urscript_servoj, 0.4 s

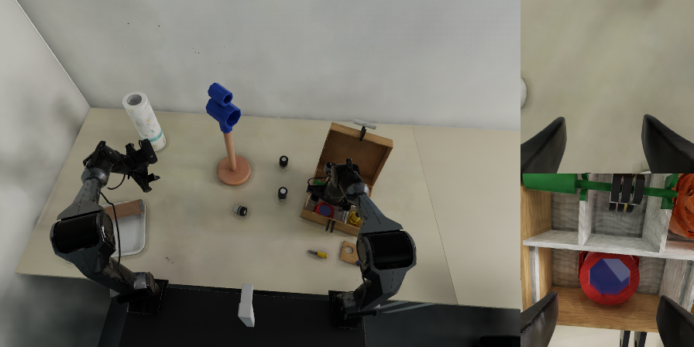R joints 12 98 -62 0 57 24, 309 -249 104, 4 -1 -100, -25 -97 0, 73. L joints 19 96 -64 -29 48 99, 372 344 151, 39 -23 -89, -84 -49 -24, 56. Camera -97 -41 1021, 48 2 -88, 6 -100 1
servoj([0.2036, 1.7077, -1.0868, -0.0007, 0.9936, 0.4228]) # right
rq_move(69) # right
servoj([0.3243, 1.6798, -1.1189, -0.5009, 0.8409, 1.7205]) # left
rq_move(111) # left

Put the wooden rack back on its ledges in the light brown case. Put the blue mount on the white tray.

servoj([0.1882, 1.6280, -1.1020, -0.0011, 1.0946, 0.2791]) # right
rq_move(174) # right
servoj([0.2209, 1.6443, -1.1304, -0.6584, 0.7664, 1.6425]) # left
rq_move(113) # left
